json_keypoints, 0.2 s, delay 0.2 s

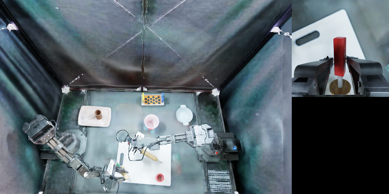R -18 44 102, 8 17 -98, 88 -47 -1, 18. L -189 82 190, -7 -87 -49, 90 -26 35, 24. Camera -215 12 1253, 43 -3 -90, 0 -100 4
{"right": {"points": [-28.3, 23.4, 219.8, -34.8, 52.7, 102.1, -1.5, 34.9, 101.9]}, "left": {"points": [-180.5, 187.0, 247.9, -168.8, 76.6, 197.4, -208.5, 88.3, 182.0]}}

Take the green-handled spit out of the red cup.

{"right": {"points": [-26.1, 18.7, 178.9, -30.0, 31.7, 59.3, -12.3, 22.2, 59.3]}, "left": {"points": [-180.4, 187.0, 247.7, -179.6, 79.8, 193.0, -197.6, 85.1, 186.0]}}
